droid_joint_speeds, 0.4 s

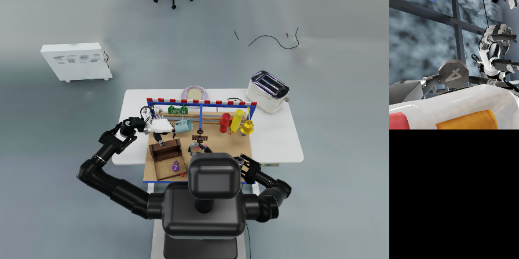R joints 31 -23 37 104 61 -1 -31, 307 45 324, 57 47 67, -10 85 -51, 41, tips -45 114 189, -51 181 199, -51 123 149, -71 125 142, -93 128 136. L joints -97 66 0 -94 87 -27 -33, 347 184 292, -45 -31 -84, 72 -68 -13, 61, tips -1 124 174, 2 205 183, 17 140 131, 32 150 122, 53 158 115. Camera -172 33 1299, 51 1 -86, 3 -100 0

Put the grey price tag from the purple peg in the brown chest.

[0.19, 0.16, -0.20, -0.37, -0.07, 0.33, -0.29, 1.00, 0.000, 0.000, 0.000, 0.000, 0.000, 0.000, 0.000, 0.000, 0.000, 0.000, 0.000, 0.000, 0.000, 0.000, 0.000, 0.20, -0.13, -0.07, 0.06, -0.53, 0.21, -0.06, 0.28, 0.000, 0.000, 0.000, 0.000, 0.000, 0.000, 0.000, 0.000, 0.000, 0.000, 0.000, 0.000, 0.000, 0.000, 0.000]
